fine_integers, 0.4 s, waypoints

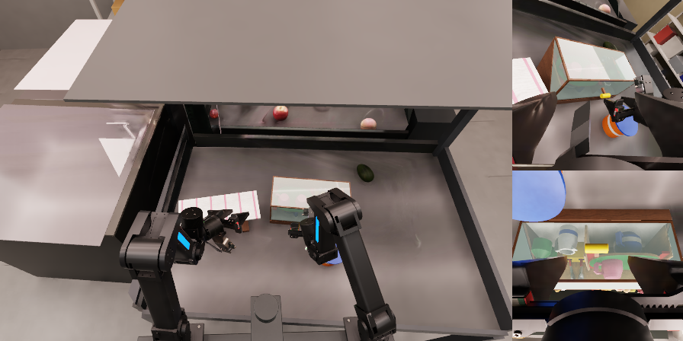R 391 -170 144, 70 -9 -70, 13 99 0, 83. L 363 97 333, 60 -71 -38, -44 -68 59, 83. Camera -84 30 1219, 57 0 -82, -3 -100 -2
39122,-16998,14401,1507,23479,-615,8268,36295,9664,33307,20960,-1888,10070,8315

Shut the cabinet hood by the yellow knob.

done
